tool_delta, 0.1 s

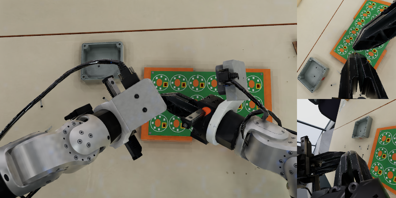R -21 574 156, -81 30 50, 55 69 48, 1. L -43 579 151, 54 69 49, 50 21 -84, 2. Camera 690, -8 96 26, 100 8 0

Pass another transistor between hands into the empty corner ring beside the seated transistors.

R500500500500500500499 L500500500500500500513
